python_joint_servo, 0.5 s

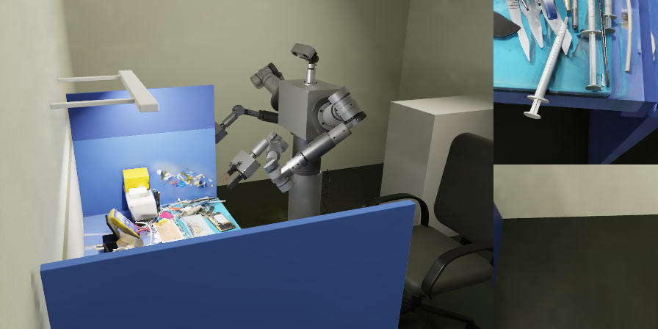R joints 60 -106 -68 -133 32 54 -10, 366 -443 120, 78 0 -63, -2 -100 -2, 78. L joints 29 110 -9 -94 -8 111 -114, 352 -7 83, 75 5 -66, 7 -100 0, 78. Camera 896 1738 838, -32 -88 -34, -94 34 0
right.servo_j([1.042, -1.847, -1.182, -2.320, 0.564, 0.943, -0.181])
right.gripper.move(0.078)
left.servo_j([0.506, 1.918, -0.164, -1.645, -0.133, 1.945, -1.981])
left.gripper.move(0.078)

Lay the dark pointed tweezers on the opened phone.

left.servo_j([0.503, 1.919, -0.164, -1.581, -0.141, 1.881, -1.974])
left.gripper.move(0.010)
